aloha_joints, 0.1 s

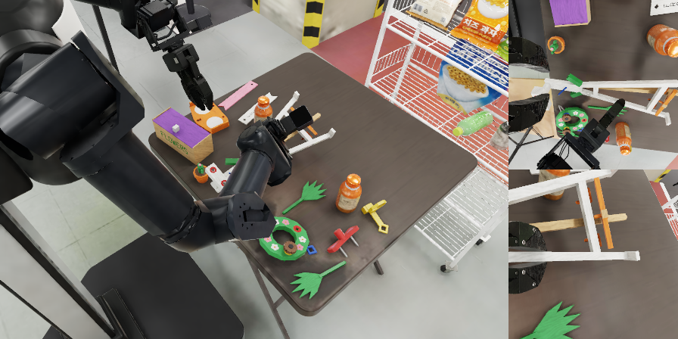R joints -22 -24 43 -81 -84 25 -42, 522 -101 -69, 55 16 -82, -18 -94 -30, 14. L joints -46 57 -67 -114 148 28 50, 359 58 98, 8 -54 -84, 11 -83 54, 36. Camera -38 -644 820, 39 49 -78, 78 -63 0
[-0.796, 1.003, -1.171, -1.984, 2.578, 0.481, 0.869, 0.38, -0.387, -0.426, 0.754, -1.418, -1.470, 0.442, -0.740, 0.15]

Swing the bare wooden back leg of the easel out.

[-0.786, 0.957, -1.150, -1.754, 2.643, 0.631, 0.647, 0.36, -0.287, -0.445, 0.670, -1.495, -1.562, 0.365, -0.685, 0.00]
